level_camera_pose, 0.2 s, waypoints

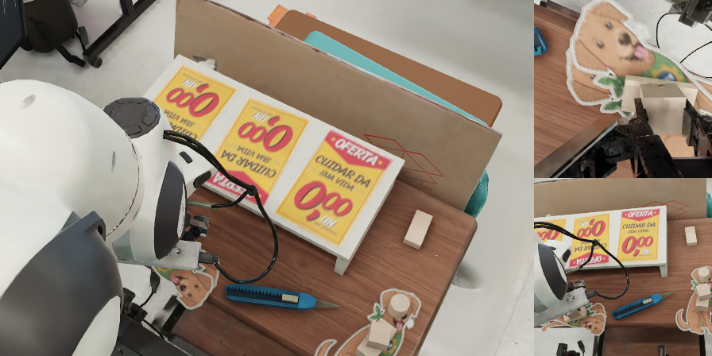R -151 921 425, 0 100 0, -99 0 11, 30. Camera 962, 0 86 51, 100 0 0
R462730356500600500401500511030

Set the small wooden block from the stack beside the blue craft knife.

R462730356500600500401500511000
